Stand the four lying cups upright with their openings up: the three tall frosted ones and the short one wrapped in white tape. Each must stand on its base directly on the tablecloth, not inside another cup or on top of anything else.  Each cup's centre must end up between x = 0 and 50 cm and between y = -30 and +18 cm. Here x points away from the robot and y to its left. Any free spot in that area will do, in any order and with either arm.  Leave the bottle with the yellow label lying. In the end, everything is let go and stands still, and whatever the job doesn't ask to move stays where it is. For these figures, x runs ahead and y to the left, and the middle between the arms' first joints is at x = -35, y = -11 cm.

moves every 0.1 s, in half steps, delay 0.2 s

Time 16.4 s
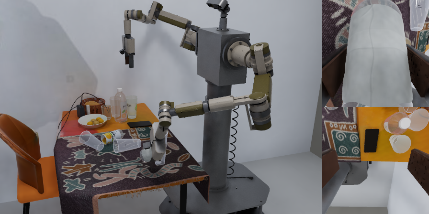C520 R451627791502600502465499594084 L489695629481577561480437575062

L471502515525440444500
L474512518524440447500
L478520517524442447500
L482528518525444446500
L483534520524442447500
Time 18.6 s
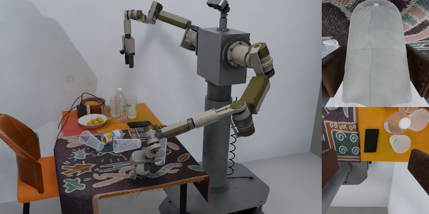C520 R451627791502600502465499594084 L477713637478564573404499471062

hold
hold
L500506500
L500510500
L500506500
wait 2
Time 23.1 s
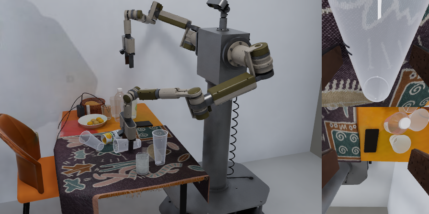C520 R451627791502600502465499594084 L454717696494596527457474586085

L501504502500500500494
L500502500500500500494
L500500500500500500494
L500500500500500500494
L500500500500500500494
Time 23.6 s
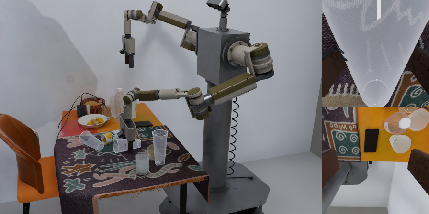C520 R451627791502600502465499594084 L454718697494596526457474586074

L500500500500500500494
L500500500500500500494
L500500500500500500494
L500500500500500500495
L499482496497500503507
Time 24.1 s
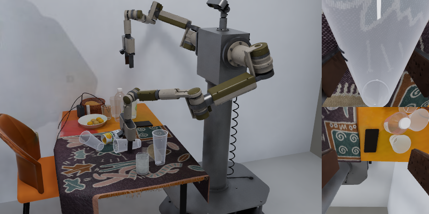C520 R451627791502600502465499594084 L454718697494596526457474586066

L496464495494500508500
L492454486487498521500
L492450480480494529500
L492452473475494535500
L489454470472496538500
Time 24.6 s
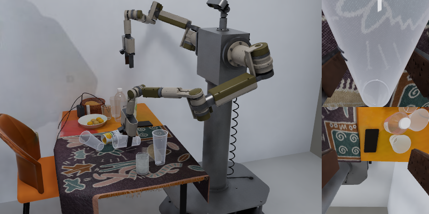C520 R451627791502600502465499594084 L453711695483597519458476587066

L489460470472496540500
L489464472474494539500
L491474471474494537500
L491480471472494538500
L493490477474494537500
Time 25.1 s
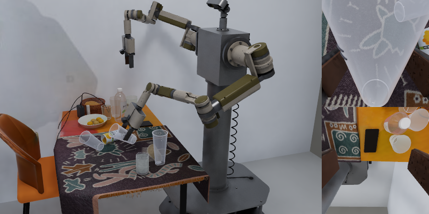C520 R451627791502600502465499594084 L449699687449586493460484590066

L494496481474494537500
L497504482474494537500
L497510484474494537500
L498516488474492537500
L500520492474492537500
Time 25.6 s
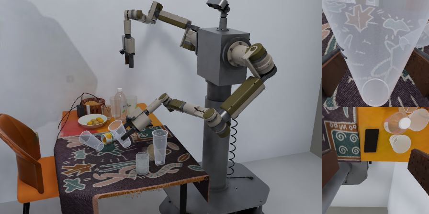C520 R451627791502600502465499594084 L446696680424557470459493591066

L503522495474494533500
L503524497476496530500
L500522500484496522500
L501522502491498511500
L501510502495500506500
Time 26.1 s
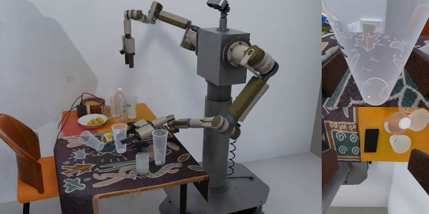C520 R451627791502600502465499594084 L445701677413522455454500589065

hold
hold
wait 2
L500510500
L500520500
L500522500
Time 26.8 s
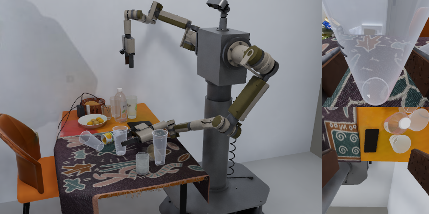C520 R451627791502600502465499594084 L445703677413517454454500589065

L500520500
L500516500
L501512502
L501506502
hold
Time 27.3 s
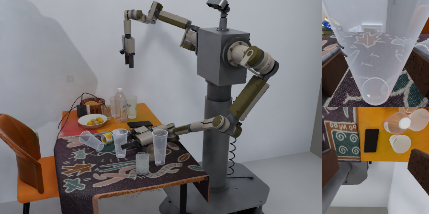C520 R451627791502600502465499594084 L445707677413516454454501589065

hold
hold
L500498500502500499520
L500496500502500499520
L500496500500500500506
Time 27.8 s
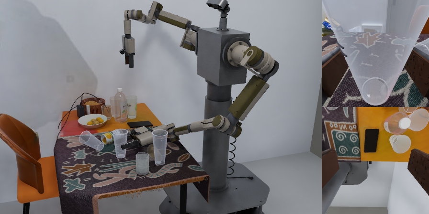C520 R451627791502600502465499594084 L445708678413517454454501589072

hold
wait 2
R496508493498516501500 L520496511
R490514486496530499500 L539492519
R485522477493550498500 L565490535
R480528468493568498500 L584486543
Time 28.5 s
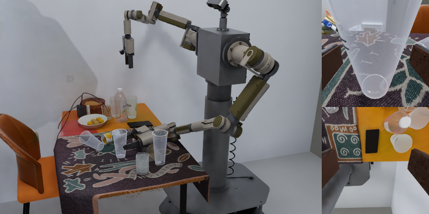C520 R450628790502600501473500596084 L448707679413517454454500589085

R474536462493578496500 L570490537
R471542459490584495500 L547494525
R467550452490584495500 L522498512
R463554446491586492500 L506498505
R462558443492586488500
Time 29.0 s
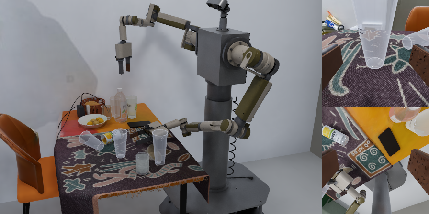C520 R443637781502600491542508590084 L464704687413517455454500589085

R461562441490584488500
R460566437490582488500
R457566436492582486500
R456568432491584484500
R456570430490584482500
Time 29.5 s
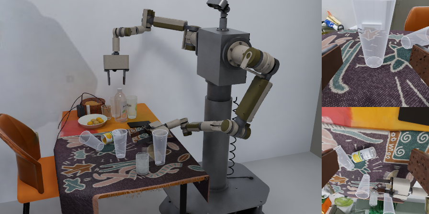C520 R432652765500598480596506529084 L464704688413517455454500589085

R456572432490584482500
R456570432490582482500
R459568433490582480500
R459568433489584478500
R462564436489582476500
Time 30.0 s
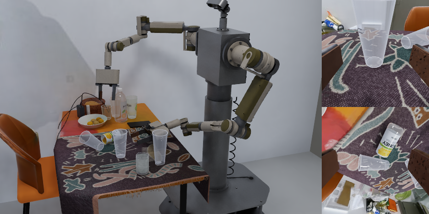C520 R419670746496596472586489450084 L464704688413517455454500589085

R465562440487580477500
R466558443487582477500
R470554449488580474500
R473548452486580475500
R476542457486580475500
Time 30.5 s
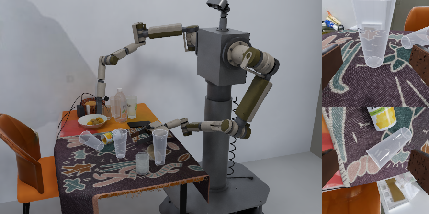C520 R408685731491593465520467408084 L464704688413517455454500589085

R481536464486572475500
R482532468487566477500
R489524478491548484500
R493516485493530490500
R498508492496514495500
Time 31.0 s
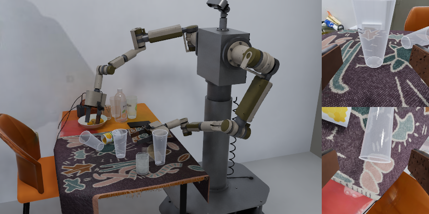C520 R402695721486591461450459423084 L464704688413517455454500589085

hold
hold
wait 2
R498516492
R493534485
R494554475500498500500
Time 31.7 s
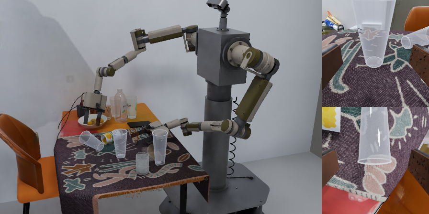C520 R401697719485590460442459430084 L464704688413517455454500589085

R493566469
R495568468
R496564468
R499546475
R501530483
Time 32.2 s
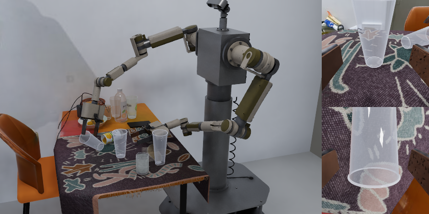C520 R398711713485590460442459429084 L464704688413517455454500589085

R500516492499498498495
R502510493499500498495
R501504496500500500494
R500502500500500500494
R500500500500500500494
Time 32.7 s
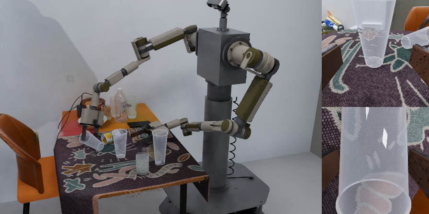C520 R398717710486591460443460429078 L464704688413517455454500589085

R500500500500500500494
R500500500500500500494
R500500500500500500494
R500500500500500500507
R495480497497492505500
